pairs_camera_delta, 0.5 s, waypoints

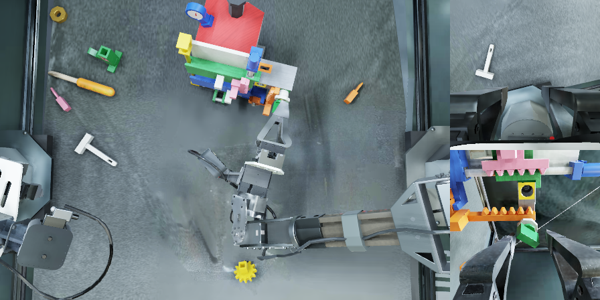R 94 -67 562, 25 -97 7, -2 -8 -100, 34. L -290 88 497, 2 8 100, -27 96 -7, 37. Camera 719, -1 -8 -100

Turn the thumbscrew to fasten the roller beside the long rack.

R: position x=-2 y=+1 z=+2 rotation rx=-13.5 ry=+50.9 rz=-4.1 grip=+1 | L: position x=+0 y=+0 z=+0 rotation rx=+0.0 ry=-0.1 rz=-0.1 grip=+1
